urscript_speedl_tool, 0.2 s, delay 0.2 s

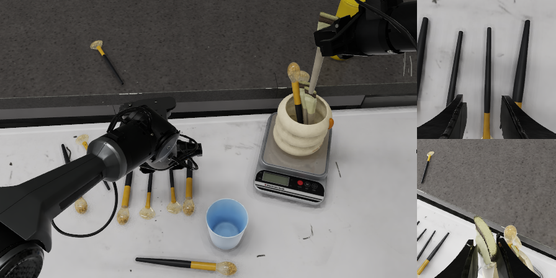R 176 382 467, -46 61 65, 85 8 53, 16. L -87 643 411, -1 93 35, 99 -3 12, 29. Camera 717, 0 81 59, 100 0 0

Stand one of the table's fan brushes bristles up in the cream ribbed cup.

speedl(in_tool([-0.005, 0.014, 0.002, -0.05, -0.04, -0.03]), a=5) # right
rq_move(255) # right
speedl(in_tool([-0.006, 0.010, 0.013, -0.01, 0.01, -0.02]), a=5) # left
rq_move(178) # left
